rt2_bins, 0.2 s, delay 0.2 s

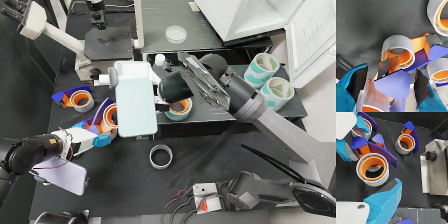R 266 39 232, 32 54 -78, 94 -6 34, 109. L 255 159 117, 43 -21 -88, 47 88 2, 57. Camera -3 5 714, 45 -14 -88, -18 -98 7

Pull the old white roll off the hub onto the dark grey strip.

0 128 128 128 128 128 128 49 128 128 127 128 128 128 211
